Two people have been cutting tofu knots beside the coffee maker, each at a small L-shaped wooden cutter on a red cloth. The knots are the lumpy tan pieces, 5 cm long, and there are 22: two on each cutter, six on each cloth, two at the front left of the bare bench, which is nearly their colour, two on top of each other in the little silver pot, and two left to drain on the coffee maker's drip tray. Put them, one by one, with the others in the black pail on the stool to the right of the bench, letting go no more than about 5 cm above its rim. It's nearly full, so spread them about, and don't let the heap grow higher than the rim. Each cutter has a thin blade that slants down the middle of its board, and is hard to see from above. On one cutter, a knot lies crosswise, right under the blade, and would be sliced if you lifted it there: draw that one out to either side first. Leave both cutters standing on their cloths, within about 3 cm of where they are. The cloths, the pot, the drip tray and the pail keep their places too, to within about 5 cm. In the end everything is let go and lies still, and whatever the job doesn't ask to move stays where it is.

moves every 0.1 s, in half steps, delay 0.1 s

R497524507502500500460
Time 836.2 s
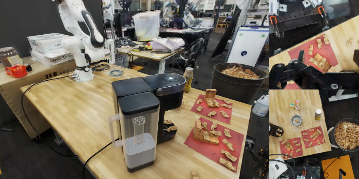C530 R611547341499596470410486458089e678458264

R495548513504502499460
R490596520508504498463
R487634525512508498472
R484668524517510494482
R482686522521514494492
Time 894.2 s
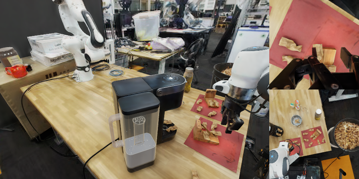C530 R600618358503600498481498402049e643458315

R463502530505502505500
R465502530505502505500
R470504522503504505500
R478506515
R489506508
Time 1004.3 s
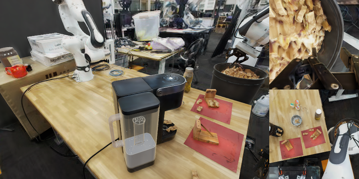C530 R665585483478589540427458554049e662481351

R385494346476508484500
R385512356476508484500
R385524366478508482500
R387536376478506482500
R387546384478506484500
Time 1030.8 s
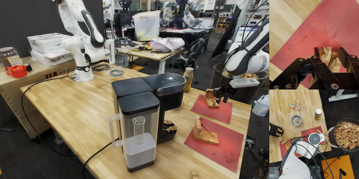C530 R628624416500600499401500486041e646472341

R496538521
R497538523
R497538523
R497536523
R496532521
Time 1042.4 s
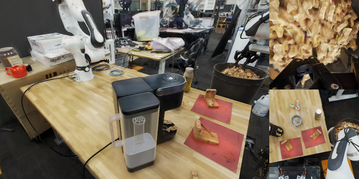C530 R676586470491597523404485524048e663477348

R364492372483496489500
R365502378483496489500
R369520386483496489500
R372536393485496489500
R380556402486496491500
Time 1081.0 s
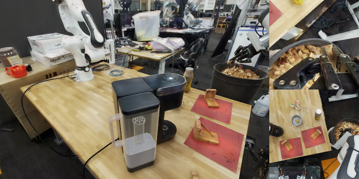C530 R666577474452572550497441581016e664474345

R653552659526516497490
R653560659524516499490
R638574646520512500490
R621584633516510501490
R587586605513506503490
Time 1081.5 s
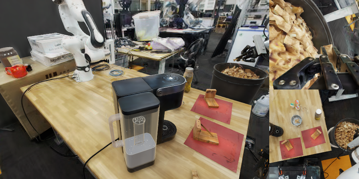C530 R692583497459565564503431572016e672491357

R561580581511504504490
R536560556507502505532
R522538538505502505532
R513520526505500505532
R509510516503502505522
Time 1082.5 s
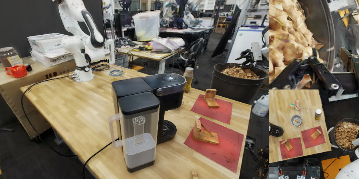C530 R700593507459561568505428569048e678509364

hold
R496498501
R494496499
R498498498
R497500496
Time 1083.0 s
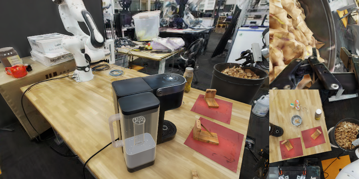C530 R700593507459560568506427568048e679510365

R499502496
R499502496
R499502496
R499502496
R499500496
R501500496
R501500496
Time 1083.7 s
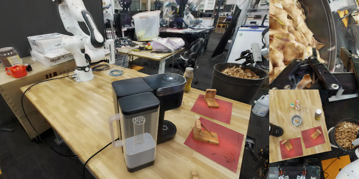C530 R700593507459561568505427569048e679510365

R503500495
R501500496
hold
hold
hold
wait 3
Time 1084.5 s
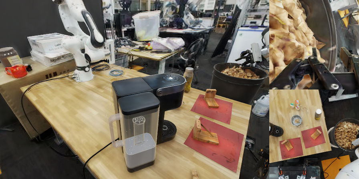C530 R700594507459561567505428569048e679510365

hold
R500496498
hold
hold
hold
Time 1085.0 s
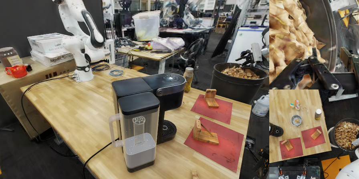C530 R700593507459561567505428569048e679509365

hold
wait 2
R493490483500498498500
R484478462499496494500
R450464435498492488500
R421450410498488480500
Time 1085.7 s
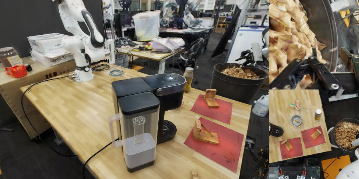C530 R698592504459562566504429570048e676503362

R380446394496482472500
R354448383493478467500
R337456378490472461500
R332466377489466457500
R335476382489462455500
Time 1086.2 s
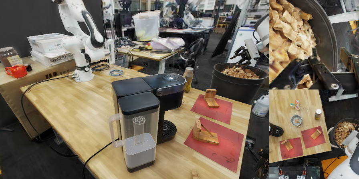C530 R672584488463572558482433572048e664484353

R340484387487460454500
R344492397485458454500
R344498407485456454500
R344506417483454457500
R344514424483452458500
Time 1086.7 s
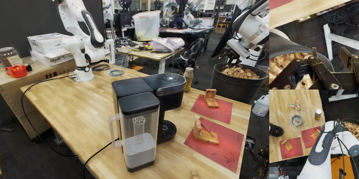C530 R639583468471587539444451567048e649472342

R345522431482450461500
R344530434480450463500
R345536438477448466500
R345542442477448468500
R345550450476448472500
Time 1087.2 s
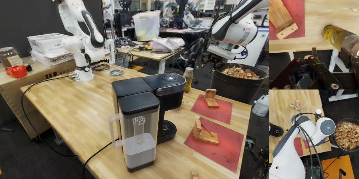C530 R608589451482597519416475548048e636471337

R345556462476450474500
R343566469477452476500
R340574473477454478500
R338586474480458482500
R336594474480462484500
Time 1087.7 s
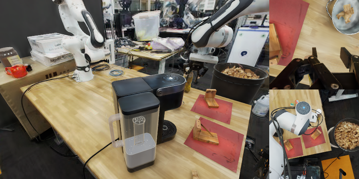C530 R577600435493600498402494520048e623479339

R357600480483468487500
R377604488486474491500
R415596503491482494500
R444584513493488495500
R466556521497492496500
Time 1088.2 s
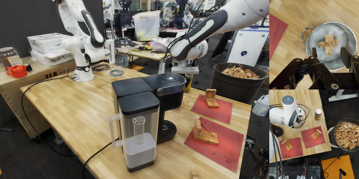C530 R560616428499599490400499507048e614491343

R477530525498494498500
R480512524
R482504522
R484504520
R486508519
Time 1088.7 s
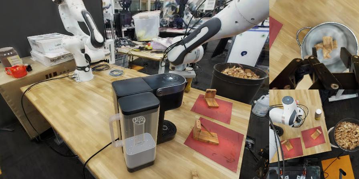C530 R560618428500599489400501506048e612496345

R486508521
R484504522
R484496520
R485488515
R489486508
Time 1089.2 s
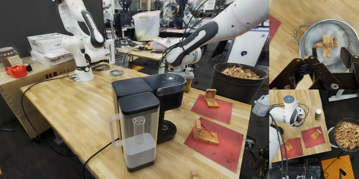C530 R558620431500599488400501505048e612498346

R494490501
R500496498
R503500495
R505500495
R505500495
R505500495
R505500495
R505500495
R505500495
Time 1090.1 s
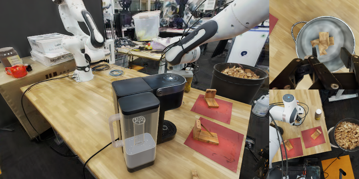C530 R557619431499599489400500504048e612499346

R503498495
R502496498
R500496500
R500494500
R500494500
R499524496502504500500
R500556492502506502500
R498574492502506502500
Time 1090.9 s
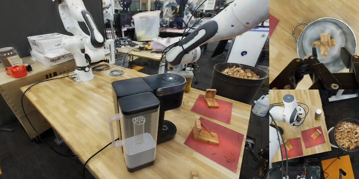C530 R559622430500599488400501505048e612499347

R494584493502506502500
R490566500
R485546505502504502500
R484526509503506504500
R482514512503506504500
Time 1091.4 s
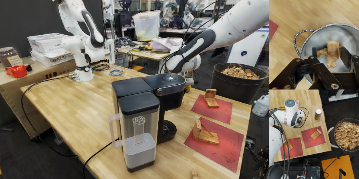C530 R560630428501599488400502505048e611502347

R480512512503506504500
R482512512503506504500
R482512510503504504460
R486512509500504502460
R489510506500504502460
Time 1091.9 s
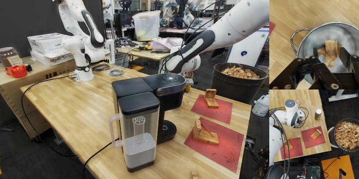C530 R559630429499599489400500506035e611502348

R493508506500502500465
R496504503500500500474
R500500502500500500484
R502498500500500500484
R504498497500500500484
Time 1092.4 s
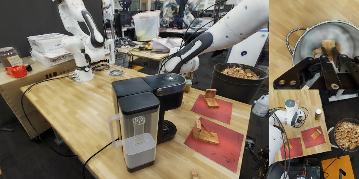C530 R557631430499599489400499507016e610504348

R504498497
R504498497
R504498497
R504498497
R504474499
R505452503
R512412508
R519376513500502498490
R552360514500504498490
R583360516500506498490
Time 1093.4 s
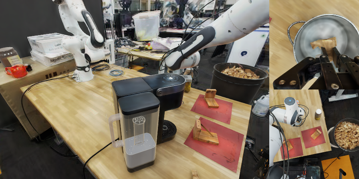C530 R557620434497600492400498508016e613499347

R626376517500508498490
R656392515500508498490
R679408515500506500490
R684418514500506500490
R684426514502506502490
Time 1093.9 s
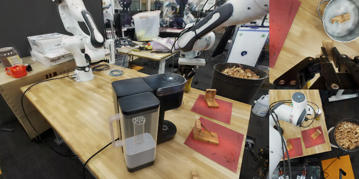C530 R581601444496600496402497517016e622486344

R679430515503506504490
R673436520505506505490
R668440525507508505490
R666446532509508506490
R664450534509508506490
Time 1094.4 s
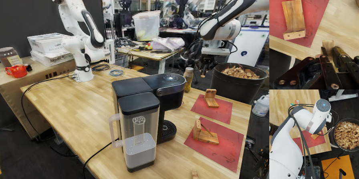C530 R615590452495600500404495526016e635478344

R663458538510508508490
R662462543510508508490
R663470547508508509490
R662474553508508509490
R661484561510508508490
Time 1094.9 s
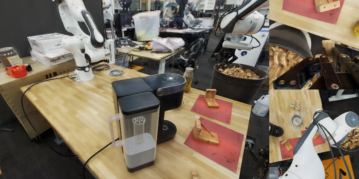C530 R650584462491599507407489536016e647477347

R661494567507508507490
R661512569507506507490
R662524573505504505490
R659538572503502505490
R658544574501502506490
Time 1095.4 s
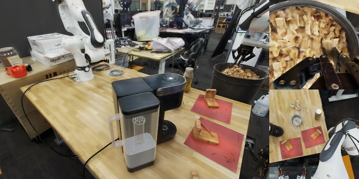C530 R679584472489598513411484543016e657483353

R636556568
R617562564501498504490
R580562553501496504490
R550558543501494504490
R522536530501492504532
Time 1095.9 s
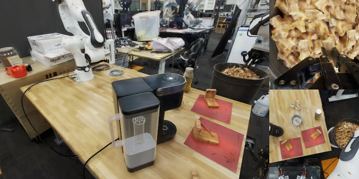C530 R702596481488598515414482547016e667497362

R504516520499492504532
R498502513499492504532
R495494507499492504523
R498494502499494504514
R500496500498494502505
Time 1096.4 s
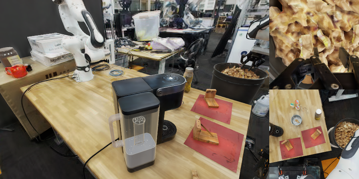C530 R702597483488598515413482546048e669502364

R502500500498494502500
hold
hold
hold
hold
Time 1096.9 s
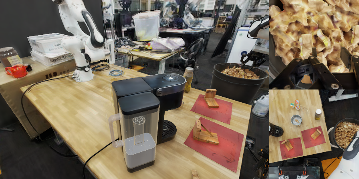C530 R702597483486598514412481544048e670503364

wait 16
R501498496
R501498496
R501498496
hold
hold
hold
hold
hold
hold
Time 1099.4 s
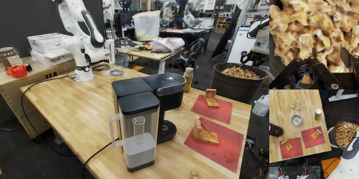C530 R702597483486598514412481544048e670503364

hold
hold
hold
hold
hold
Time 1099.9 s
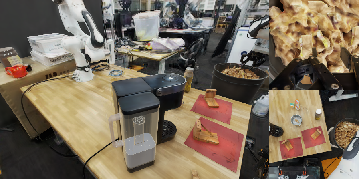C530 R702597482486598514412481544048e669501364

hold
R487484495502496500490
R471466486502492500490
R428448468502480500493
R392434452504468497500
R357436437505454497500
R333444424507444496500
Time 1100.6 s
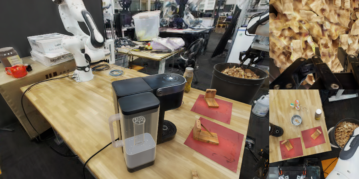C530 R690589479486598513407483534038e664493359

R322462416508432498500
R319474412508424498500
R324490415510418498500
R329498420512414500500
R332512426516410499500
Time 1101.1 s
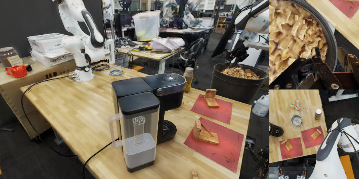C530 R654585465482598508402483489038e653478349

R335520431516408499500
R338530437518406500500
R339536441518404500500
R340542447521404502500
R341546453521406504500
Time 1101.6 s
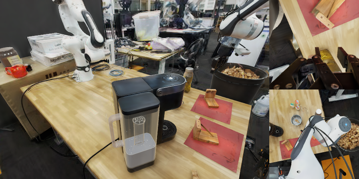C530 R620592450478598503426486434038e647473343

R342548456521410504500
R343550460521412504500
R342558467522416506500
R339566471520420506500
R340576477520428508500
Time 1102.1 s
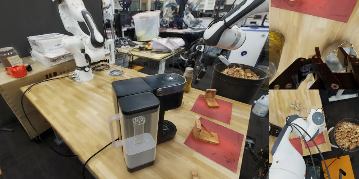C530 R588600436475597499473492404038e640475343

R339584482518436509500
R356592495516448509500
R371596508514458507500
R405586525512470508500
R430576539510480508500
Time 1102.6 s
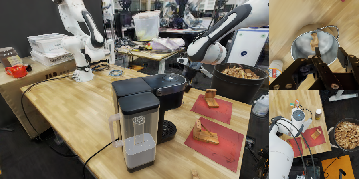C530 R563615425474597497507499400038e632482347

R459550549507490507500
R476528552506496507500
R484512552506498507500
R488504549506500507500
R489504545505500505500
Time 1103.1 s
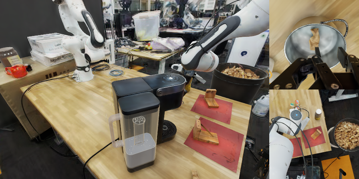C530 R559621426474596497512500401038e629488350

R490504543503500505500
R491506538503502505500
R492504532
R492500522
R492496510
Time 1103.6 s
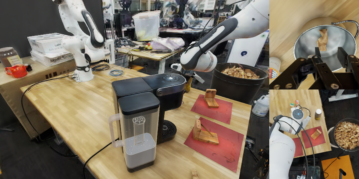C530 R559622431472596499512502401038e629490352

R492494500
R495494495
R499496494
R503496493
R503498495
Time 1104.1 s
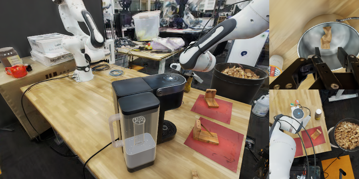C530 R558622431471596499512502401038e629491353

R503498495
R503498495
R503498495
R503498495
R503498495
R505498495
R505498495
R504498497
R504496497
R504494499
